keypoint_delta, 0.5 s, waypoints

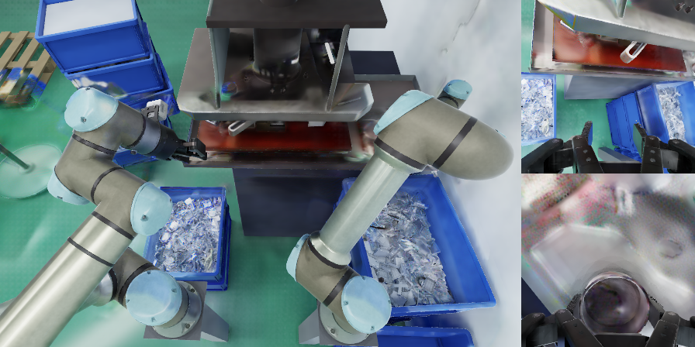R 610 955 710, 0 100 0, 63 0 78, 78. L -181 620 442, 38 87 31, 93 -36 -12, 52. Camera 837, -1 85 53, 100 2 0

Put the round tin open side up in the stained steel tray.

R500501499525500531475501469 L412419501421525544420478531
